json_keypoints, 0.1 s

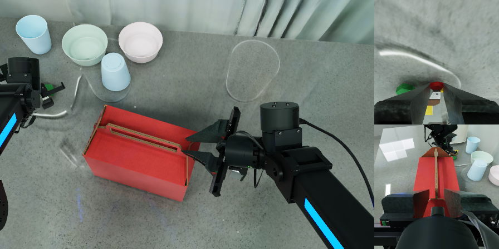R 401 -58 220, 27 82 -50, 95 -31 0, 26. L 592 325 16, 42 23 -88, -48 88 0, 19. Camera 168 6 853, 40 -9 -91, -2 -100 8
{"right": {"points": [368.8, -156.6, 280.3, 379.1, -51.0, 219.8, 422.4, -65.2, 219.6]}, "left": {"points": [542.2, 296.8, 121.1, 582.9, 342.0, 15.8, 601.7, 307.9, 15.6]}}

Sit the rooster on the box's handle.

{"right": {"points": [367.7, -156.6, 280.2, 377.8, -50.9, 219.8, 421.6, -65.2, 219.6]}, "left": {"points": [541.5, 293.2, 162.6, 586.0, 333.5, 57.8, 598.4, 309.4, 57.3]}}
